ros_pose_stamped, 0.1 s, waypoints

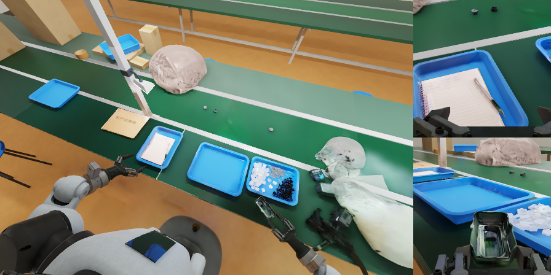R 354 -355 54, 52 82 -24, 85 -53 0, 51. L 300 360 175, 79 -17 -58, -23 -97 -3, 102. Camera 171 -101 922, 46 23 -86, 42 -91 -2
right_pose: {position: {x: 0.3544, y: -0.3553, z: 0.0539}, orientation: {x: -0.689, y: -0.379, z: -0.539, w: 0.300}}
right_gripper: {position: 0.0508}
left_pose: {position: {x: 0.3002, y: 0.3599, z: 0.1746}, orientation: {x: 0.882, y: -0.112, z: 0.456, w: 0.041}}
left_gripper: {position: 0.1018}

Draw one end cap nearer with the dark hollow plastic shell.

right_pose: {position: {x: 0.3544, y: -0.3553, z: 0.0779}, orientation: {x: -0.687, y: -0.385, z: -0.538, w: 0.300}}
right_gripper: {position: 0.0248}
